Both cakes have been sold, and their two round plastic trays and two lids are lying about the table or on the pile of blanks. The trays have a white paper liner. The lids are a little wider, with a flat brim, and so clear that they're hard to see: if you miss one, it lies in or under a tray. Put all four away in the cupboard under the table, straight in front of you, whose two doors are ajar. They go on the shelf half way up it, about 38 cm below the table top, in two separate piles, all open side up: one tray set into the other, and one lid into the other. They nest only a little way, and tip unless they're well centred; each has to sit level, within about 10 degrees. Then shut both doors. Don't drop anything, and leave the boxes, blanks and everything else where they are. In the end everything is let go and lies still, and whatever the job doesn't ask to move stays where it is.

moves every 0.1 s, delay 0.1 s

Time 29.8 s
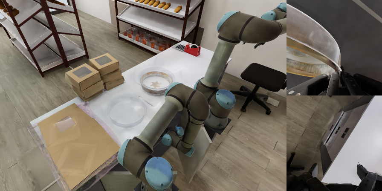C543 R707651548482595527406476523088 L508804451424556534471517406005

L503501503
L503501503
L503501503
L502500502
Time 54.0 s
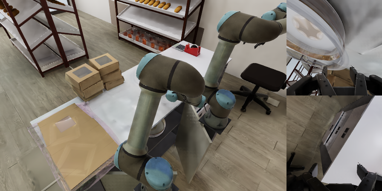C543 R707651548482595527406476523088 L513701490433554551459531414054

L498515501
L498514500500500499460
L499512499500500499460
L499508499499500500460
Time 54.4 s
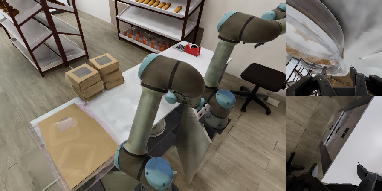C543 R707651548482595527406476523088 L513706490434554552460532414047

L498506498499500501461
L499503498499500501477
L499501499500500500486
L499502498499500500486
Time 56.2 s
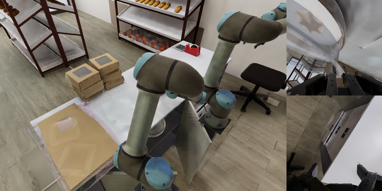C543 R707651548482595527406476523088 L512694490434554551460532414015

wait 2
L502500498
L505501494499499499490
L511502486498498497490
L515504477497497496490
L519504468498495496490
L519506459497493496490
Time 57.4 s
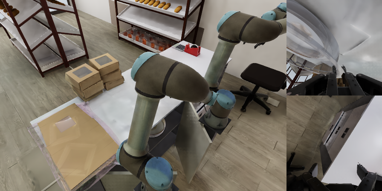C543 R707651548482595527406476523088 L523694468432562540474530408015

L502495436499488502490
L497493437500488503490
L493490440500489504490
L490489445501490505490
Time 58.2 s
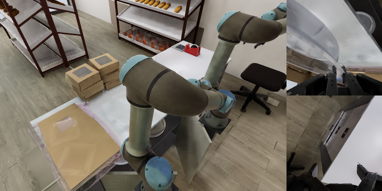C543 R707651548482595527406476523088 L521686430420556522496531405015

L496500491
L497501496
L497502498
L498502498
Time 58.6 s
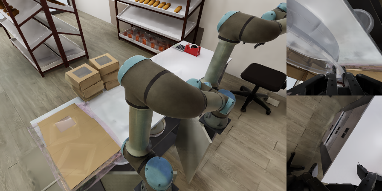C543 R707651548482595527406476523088 L520685427419554521497532405015

L498502498
L498502498
L498502498
L499502499
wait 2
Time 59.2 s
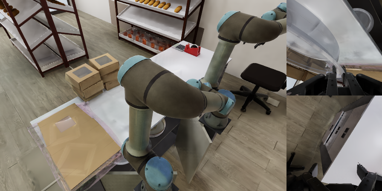C543 R707651548482595527406476523088 L520685426418554521497532405015

L504502497500499499490
L515507490500498498490
L533514478499495495490
L550520466499492494490
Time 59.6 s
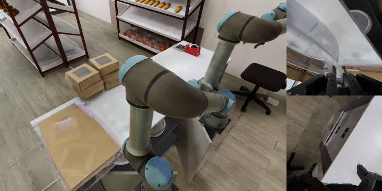C543 R707651548482595527406476523088 L523687424419555519499531405015

L564523453499489492490
L573524440499487493490
L578523427498485494490
L579521416498483497490
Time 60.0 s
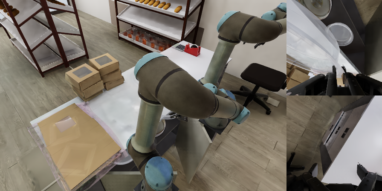C543 R707651548482595527406476523088 L545696405422562506515529405015

L575517408498482499490
L570513402499482502490
L562508401499483504490
L554504404500484505490
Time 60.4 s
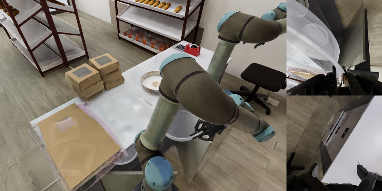C543 R707651548482595527406476523088 L570702371422562487536527411015

L544501412500485506490
L535499425501487506490
L526499442500491506490
L517499464501495503490
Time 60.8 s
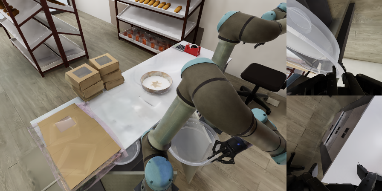C543 R707651548482595527406476523088 L586703338421555472550531419015

L509499484
L504499497
L503499500
L503499500
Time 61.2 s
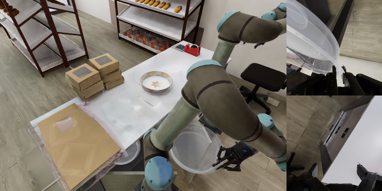C543 R707651548482595527406476523088 L587703334421554471551532420015

L503499500
L503499500
L503499500
L502499500
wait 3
L498503502
L493513508500503499490
L484527516500507498490
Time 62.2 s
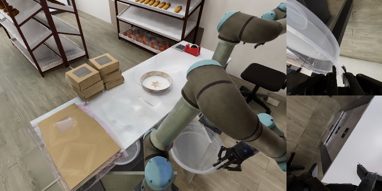C543 R707651548482595527406476523088 L588703334421555471551532420015

L472543524500511499490
L464553531500514499490
L456559537500517498490
L448561542500519498490
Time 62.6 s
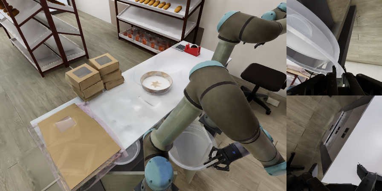C543 R707651548482595527406476523088 L580718343420558483540530413015

L441560545500520499490
L435556547500521500490
L431549547500522500490
L429540546500523501490
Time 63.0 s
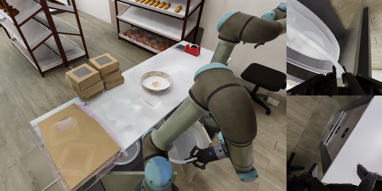C543 R707651548482595527406476523088 L560740360420560504517529406015

L430530544501523502490
L432519541501522503490
L436510537502520504490
L442502532501517504490
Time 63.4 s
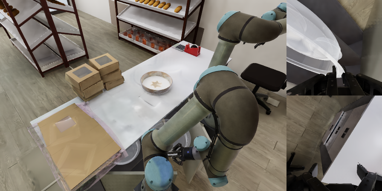C543 R707651548482595527406476523088 L537750376424559527490531405015

L450497527502515505490
L459493522501512504490
L468492516501510504490
L479493509500506502490
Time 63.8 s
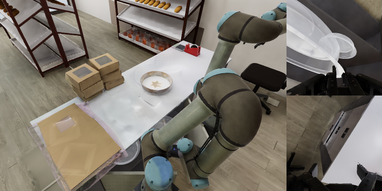C543 R707651548482595527406476523088 L521750385429556542471532410014

L487496503500502502490
L493498500
L495499500
L497499500
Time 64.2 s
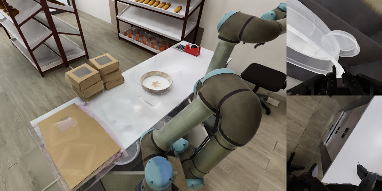C543 R707651548482595527406476523088 L518748387429555545468532411014

L497499500
L497499500
L498500500
L498500500
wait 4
L498501500
L495506503500496500490
L489514506500492500490
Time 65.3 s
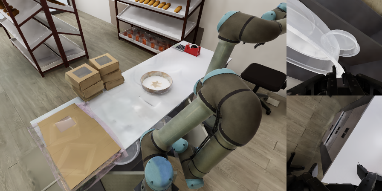C543 R707651548482595527406476523088 L517749387429554544468531411014

L484523510500487499490
L479531512501484499490
L471537514501480499490
L462542513501478499490
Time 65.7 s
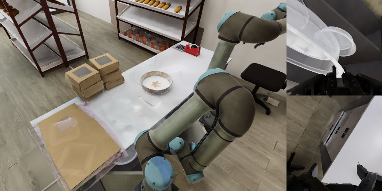C543 R707651548482595527406476523088 L509757390422554532483532407014

L454546511501477499490
L448549507501478500490
L444551503501478500490
L443549497501479500490
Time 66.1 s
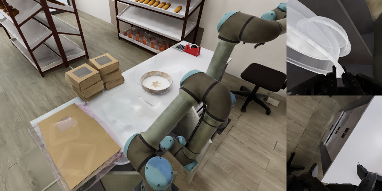C543 R707651548482595527406476523088 L491773393416554509510532406014

L446545492501481500490
L454538489501484500490
L465530490501488500490
L479520494501492499490
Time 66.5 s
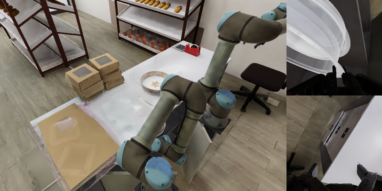C543 R707651548482595527406476523088 L471788389416553490531533411014

L492510499501497499490
L499504503
L502502504
L502501503
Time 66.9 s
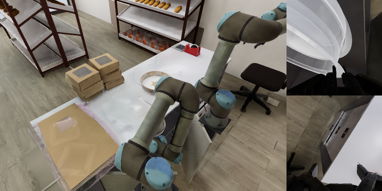C543 R707651548482595527406476523088 L467791388417554486536533413014

L502501503
L502501503
L502501503
L501501502
hold
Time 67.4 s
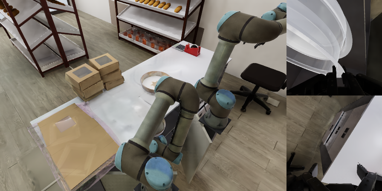C543 R707651548482595527406476523088 L467792388417554487536533413014

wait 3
L501505500
L501510500
L500515499
L500515499
L500515499
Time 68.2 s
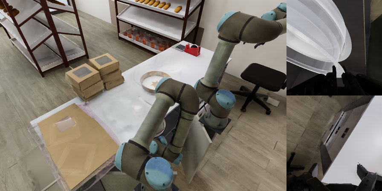C543 R707651548482595527406476523088 L468795389417554487536534413014

L500514500
L500513500
L500512499
L499511499
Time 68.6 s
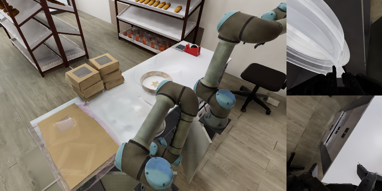C543 R707651548482595527406476523088 L468801389417554487536534413014

L499510499
L499506499
L499502499
L499500499499500501540
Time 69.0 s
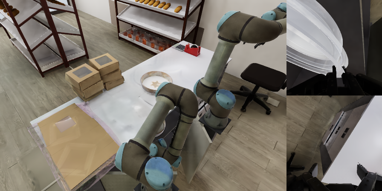C543 R707651548482595527406476523088 L468803389417554487536534413014

L499501499499500501540
L500501499500500501540
L500501499500500500530
L500500499500500500518
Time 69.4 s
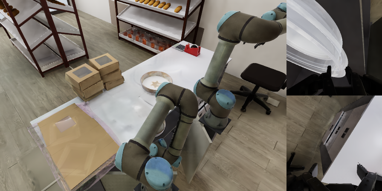C543 R707651548482595527406476523088 L468803389417554487536534413043

L499499499499500500505
L503477500
L508455500500501500500
L524444503500503500500
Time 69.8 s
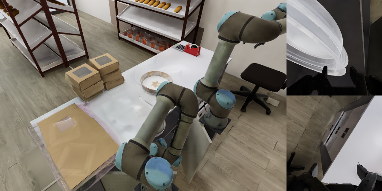C543 R707651548482595527406476523088 L469799389417554486536533413054

L536451505500504500500
L545457508499505500500
L545457507500505500500
L546458507499506500500
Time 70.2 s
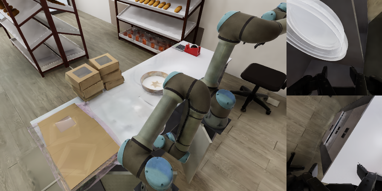C543 R707651548482595527406476523088 L481782391416554490531533411054

L547457507500505500500
L546458507499505500500
L546458507500505500500
L547459508500506500500
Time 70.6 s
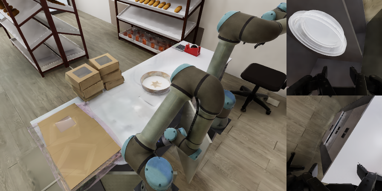C543 R707651548482595527406476523088 L498766394415553496525532409054

L550459510500506499500
L548458512499506499500
L546457513499507499500
L542454518499510500490
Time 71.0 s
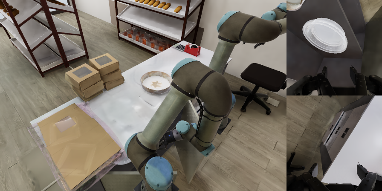C543 R707651548482595527406476523088 L517749398415553502517531406054

L538453522499512500490
L532451528498514500490
L528450531498516499500
L524449533497517500500
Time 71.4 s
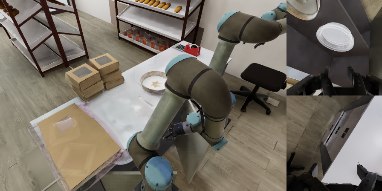C543 R707651548482595527406476523088 L527734405416553513503529404044

L523449534497518500500
L523449534497517500500
L523449534497518500500
L523448534497517500500
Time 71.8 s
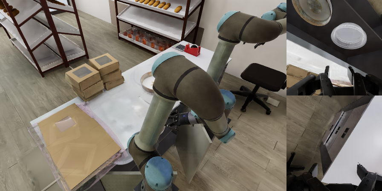C543 R707651548482595527406476523088 L535715417421554529482525405044

L523449534497518500500
L523448534497517500500
L522449533497518500500
L514466521499511500500
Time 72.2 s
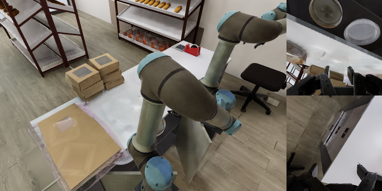C543 R707651548482595527406476523088 L544695430430555545459520411044

L506485509500505500500
L501499501
L502499501
L502499501
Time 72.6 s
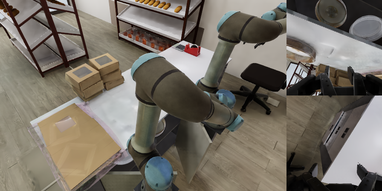C543 R707651548482595527406476523088 L545691432432555548455520413044

L502499501
hold
L501501503
L501503509499500499500
L501507518498501498500
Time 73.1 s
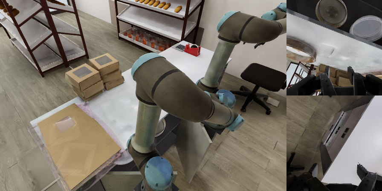C543 R707651548482595527406476523088 L546691433432555548455520413044

L500510528497501497500
L497513537496502497500
L493514546496503497500
L488515553497504497500
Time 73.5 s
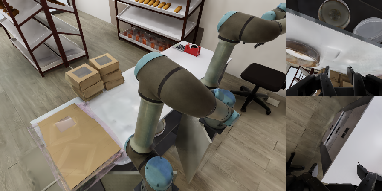C543 R707651548482595527406476523088 L546695444435559547454518413044

L482514557498504497500
L475513560499504498500
L468512560500504499500
L462511559501504501500
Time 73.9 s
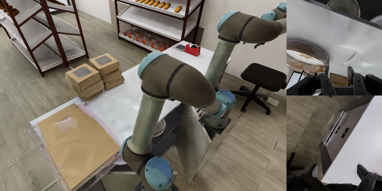C543 R707651548482595527406476523088 L539700465439562549450518415044

L456509554501504502500
L452507549501503503500
L451505541502503503500
L454504534502502503500
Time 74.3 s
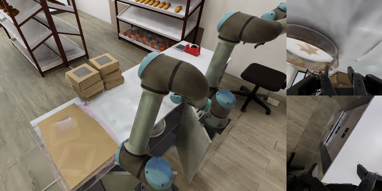C543 R707651548482595527406476523088 L521703486440560554445518418044

L459503526502502503500
L468502519501501503500
L479502511
L491501504
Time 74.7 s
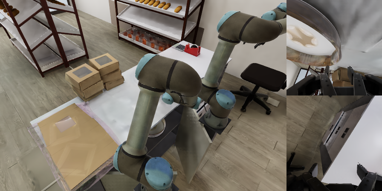C543 R707651548482595527406476523088 L510704493440557556443518420044

L497501501
hold
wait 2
L500505501
L500509502
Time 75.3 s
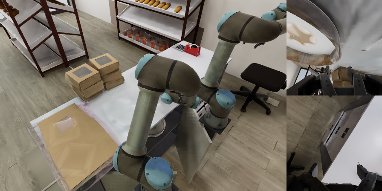C543 R707651548482595527406476523088 L508704494439557556443518420044

L500512502
L499512502
L499512502
L499512503
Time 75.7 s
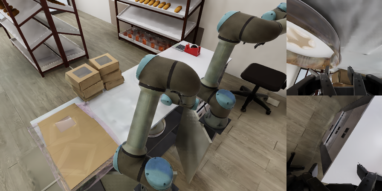C543 R707651548482595527406476523088 L508708495439557556443518420044

L500512503501499500500
L500512503
L500511501501500501460
L500510501500500500460
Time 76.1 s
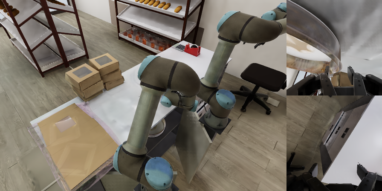C543 R707651548482595527406476523088 L508713496439556556443518420044

L500506500500500500460
L500504499499500500471
L500501499500500500486
L500501499500500500495
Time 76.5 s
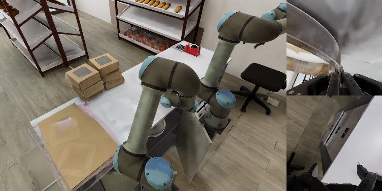C543 R707651548482595527406476523088 L508715496439556556443518420005

hold
hold
L500487499
L500473499
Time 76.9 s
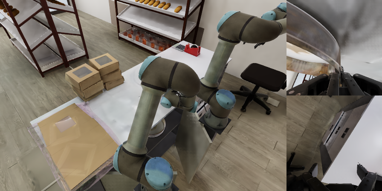C543 R707651548482595527406476523088 L508715496439556556443518420004

L500460491500497500496
L500459482500494500496
L501460466500488500496
L501463455500485500496
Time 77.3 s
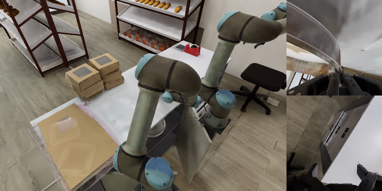C543 R707651548482595527406476523088 L508702492436556552447518417004

L502464448501482500496
L501464447501482500496
L502464448500482500496
L503462449501482500496
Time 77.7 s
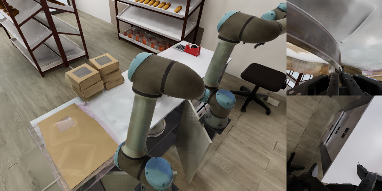C543 R707651548482595527406476523088 L509689473426556537467517407004

L504462450501482500496
L504462450501482500496
L504462450501482499496
L504462450501482499496
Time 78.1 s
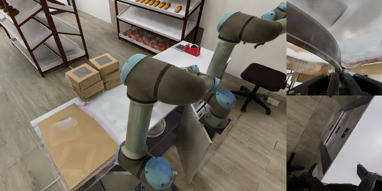C543 R707651548482595527406476523088 L510677455419555519488517402004

L502475468501488499496
L501488488501495500496
L500499501
hold
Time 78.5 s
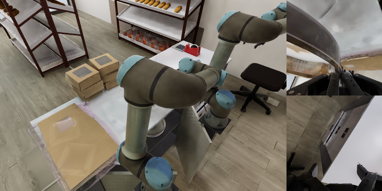C543 R707651548482595527406476523088 L510669444417556509501518402004

hold
hold
L507503497500500499496
L523512487500499497496
L546525472500497495496
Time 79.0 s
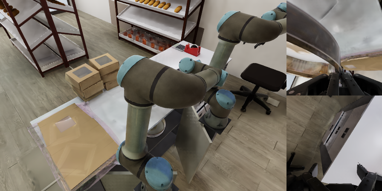C543 R707651548482595527406476523088 L513670443418557509502518402004

L565538453499496493496
L579545434498494493496
L584548416497492493496
L583547400497490496496
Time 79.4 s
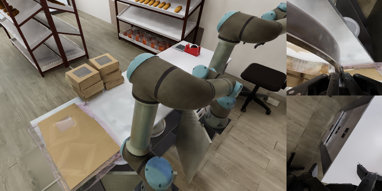C543 R707651548482595527406476523088 L540684422423564502511516402004

L575543388497489498496
L563537380498489502496
L549530379498489504496
L534524385499489506496
